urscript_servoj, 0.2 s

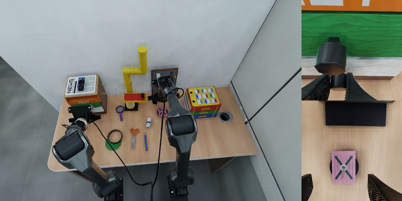R joints 2 108 -84 -1 62 4, 401 -120 109, 17 0 -99, 4 -100 1, 69. L joints 31 101 -42 68 -24 -46, 387 303 64, 76 3 -64, 5 -100 2, 22. Camera -118 -34 916, 55 -2 -83, -7 -100 -2
servoj([0.0400, 1.8766, -1.4655, -0.0213, 1.0883, 0.0737]) # right
rq_move(79) # right
servoj([0.5456, 1.7693, -0.7352, 1.1896, -0.4229, -0.8095]) # left
rq_move(198) # left

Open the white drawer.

rq_move(78) # right
servoj([0.5396, 1.7679, -0.7343, 1.1885, -0.4129, -0.8081]) # left
rq_move(230) # left
